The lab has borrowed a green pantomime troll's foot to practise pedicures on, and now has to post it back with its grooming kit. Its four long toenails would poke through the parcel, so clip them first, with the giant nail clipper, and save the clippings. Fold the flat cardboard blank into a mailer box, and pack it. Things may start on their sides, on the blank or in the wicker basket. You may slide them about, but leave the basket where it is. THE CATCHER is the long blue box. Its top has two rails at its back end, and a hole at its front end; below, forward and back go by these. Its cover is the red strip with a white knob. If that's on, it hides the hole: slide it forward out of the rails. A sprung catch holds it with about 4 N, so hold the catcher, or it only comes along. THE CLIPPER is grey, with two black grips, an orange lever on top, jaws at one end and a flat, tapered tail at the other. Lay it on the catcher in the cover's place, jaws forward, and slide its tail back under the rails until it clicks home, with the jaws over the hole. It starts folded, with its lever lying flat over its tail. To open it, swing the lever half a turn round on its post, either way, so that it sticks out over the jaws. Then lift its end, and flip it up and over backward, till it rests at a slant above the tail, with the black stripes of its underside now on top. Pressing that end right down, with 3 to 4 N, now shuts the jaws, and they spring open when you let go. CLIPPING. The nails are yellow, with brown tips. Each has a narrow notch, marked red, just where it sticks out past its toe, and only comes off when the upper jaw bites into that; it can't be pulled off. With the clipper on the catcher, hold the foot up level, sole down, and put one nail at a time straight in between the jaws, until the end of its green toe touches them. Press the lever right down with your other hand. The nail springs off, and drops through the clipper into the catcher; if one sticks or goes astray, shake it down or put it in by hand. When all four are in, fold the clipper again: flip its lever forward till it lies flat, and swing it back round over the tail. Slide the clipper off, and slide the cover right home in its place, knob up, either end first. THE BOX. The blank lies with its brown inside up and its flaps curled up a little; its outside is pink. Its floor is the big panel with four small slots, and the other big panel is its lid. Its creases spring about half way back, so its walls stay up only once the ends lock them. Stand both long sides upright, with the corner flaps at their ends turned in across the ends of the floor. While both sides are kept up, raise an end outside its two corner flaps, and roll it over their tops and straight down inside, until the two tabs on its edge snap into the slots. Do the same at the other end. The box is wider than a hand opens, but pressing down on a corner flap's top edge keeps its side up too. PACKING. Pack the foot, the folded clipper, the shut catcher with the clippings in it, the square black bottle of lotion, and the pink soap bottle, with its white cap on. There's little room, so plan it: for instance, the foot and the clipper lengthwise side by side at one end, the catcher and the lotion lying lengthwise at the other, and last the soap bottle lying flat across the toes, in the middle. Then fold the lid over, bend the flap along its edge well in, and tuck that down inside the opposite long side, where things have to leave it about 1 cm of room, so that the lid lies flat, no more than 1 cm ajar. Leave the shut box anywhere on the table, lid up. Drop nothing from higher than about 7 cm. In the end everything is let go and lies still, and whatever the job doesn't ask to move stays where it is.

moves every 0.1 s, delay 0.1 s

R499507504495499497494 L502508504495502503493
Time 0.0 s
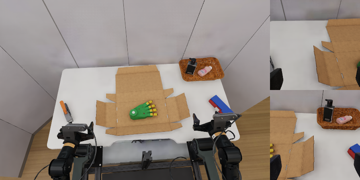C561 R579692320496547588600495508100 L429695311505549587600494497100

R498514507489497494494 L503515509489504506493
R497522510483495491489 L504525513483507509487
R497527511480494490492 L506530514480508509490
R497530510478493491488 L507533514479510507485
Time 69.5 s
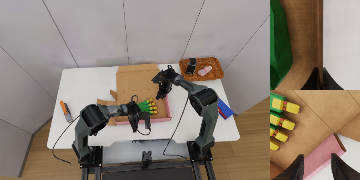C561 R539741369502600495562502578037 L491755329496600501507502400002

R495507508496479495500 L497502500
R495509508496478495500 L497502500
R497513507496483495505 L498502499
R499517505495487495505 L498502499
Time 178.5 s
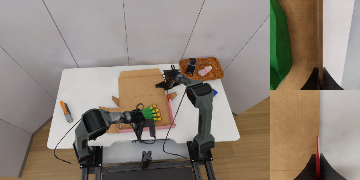C561 R548758391499599515599499511002 L497754318498600500508500400002

L500508498
L500507498
R500500497 L500507499
R500500495 L500508499
R500500494 L500507499
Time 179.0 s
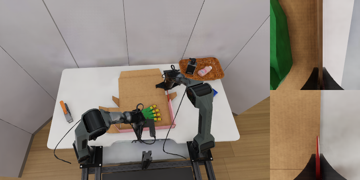C561 R548758390499599514599499511002 L497754317498600500507500400002

R499499494 L500507499
R499499493 L500508500
R498500492 L500508500
R498500494 L500507500
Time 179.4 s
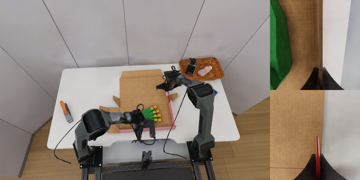C561 R549758388499599515599499512002 L497754317498600500505500400002

R497501496 L500507501
R497501497 L500507501
R497501498 L500508501
R497501498 L500508501
R497501498 L500507501
R497501498 L500507501
R497501498 L500508501
R497501498 L500508501
R497501498 L500507501
R497501498499501503499 L500507501
R497500498499501505499 L500507501
R497500498499501507499 L500507501
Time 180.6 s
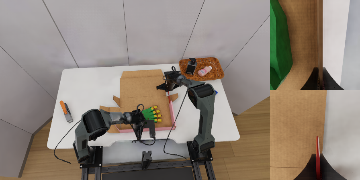C561 R549757388499599515599499513002 L497754317498600500505500400002

R497500499500502509499 L500508501
R497499500500502510499 L500508501
R497499501500502510499 L500507501
R497499501500502509499 L500507501
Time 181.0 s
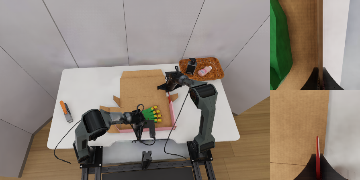C561 R549757387492599514599506513002 L497754317498600500505500400002

R496499501500502509499 L500508502
R496499501500502510499 L500508501
R495498501500502510499 L500507501
R495498502501502508499 L500507502
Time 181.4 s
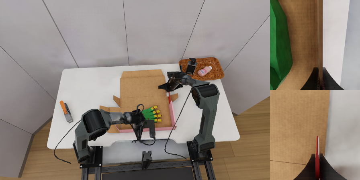C561 R549757387484598513598514512002 L497754317498600500505500400002

R497499503501502505499 L500507501
R499497506502503503499 L500508501
R501496509503501501499 L500508501
R503496511504500500499 L500507501
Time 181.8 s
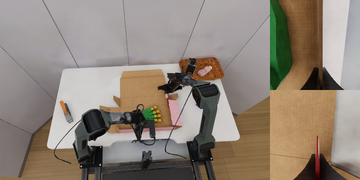C561 R547758384479597509597520510002 L497754317498600500505500400002

R504496512505500500499 L500507501
R504496513505500500499 L500508501
R505496513505500500499 L500507501
R505496513505500500499 L500507501
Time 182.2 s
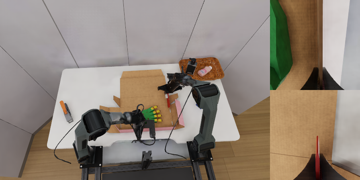C561 R547758383479597509597520510002 L497754317498600500505500400002

R505495513505500500499 L500508501
R505496513505501500499 L500508501
R504496513505501500499 L500507501
R504495513505500500499 L500507501
R505496513505500500499 L500508501
R505496513505500500499 L500507501
R505496513505500500499 L500507501
R505495514505500500499 L500508501
R505496513505500500499 L500508501
R505495513505500500499 L500507501
R505495514505500500499 L500507501
R505496514505500500499 L500508501
R505496514505500500499 L500507501
R505495514506500500499 L500507501
R505495514506500500499 L500508501
R505495514506500500499 L500507501
R505495514505500500499 L500507501
R504496513505500500499 L500508501
R504496513505500500499 L500507501
R504496513505500500499 L500507501
R506487510505502500499 L500508501
R509479508504503500499 L500507501
R514471505503504500499 L500507501
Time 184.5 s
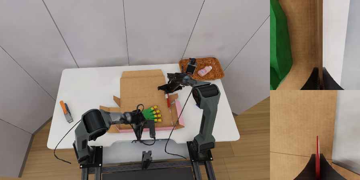C561 R547756384479597510597521509002 L497754317498600500505500400002

R519469501502505500499 L500507501
R529478501502503500499 L500507501
R538487502502502501499 L500508501
R543495504 L500507501
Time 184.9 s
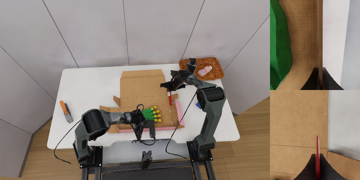C561 R551748383478597511597522505002 L497754317498600500505500400002

R543497504503500502499 L500507501
R540499505503499502499 L500508501
R539501506503499502499 L500508501
R536503506503499501499 L500507501
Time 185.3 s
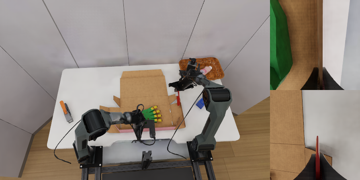C561 R564748382475596511597524504002 L497754317498600500505500400002

R535505506 L500507501
R532507506 L500508501
R530508506 L500508501
R520493507502500501499 L500507501
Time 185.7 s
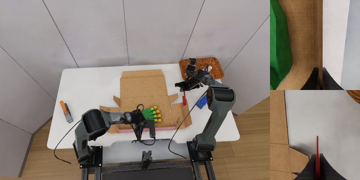C561 R573749383474596511597526505002 L497754317498600500505500400002

R512479508502500502499 L500507501
R504465508502500503499 L499505502
R500456508503500503499 L499502502
R500459507503501503499 L499500502
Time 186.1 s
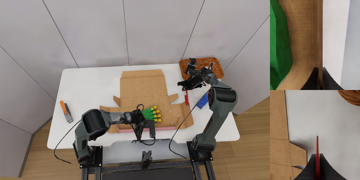C561 R574743382471595509596529505002 L497754317498600500505500400002

R488470502502500504499 L495500507
R476480497501500506499 L491500511
R473486496500499506499 L489500512
R467492494499499506499 L487500511
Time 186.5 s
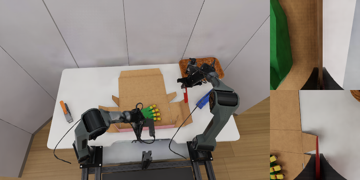C561 R569734381466594508594534505002 L496754319498600500507500400002

R465496492499499507499 L486500511
R462498490499499507499 L485500512
R474498495500499505499 L488500509
R474499497500500505499 L489500508
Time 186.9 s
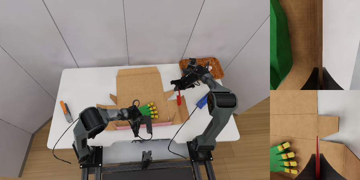C561 R556733375458591503591541506002 L493754323498600500508500400002

R471499497500500505499 L488500508500501501498
R464500494500500506499 L487500509
R474499499501500505499 L489500507
R474501499501500505499 L492500504500501501522
